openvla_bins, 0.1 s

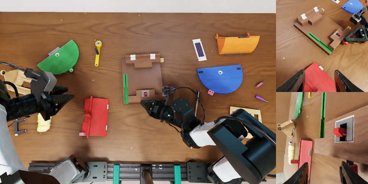R 30 48 755, -78 -33 53, 49 20 85, 36. L -223 7 582, 70 -25 67, 65 61 -45, 34. Camera 786, 0 -32 -95

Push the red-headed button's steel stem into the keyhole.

130 130 128 130 134 129 104 128 128 128 128 128 128 94
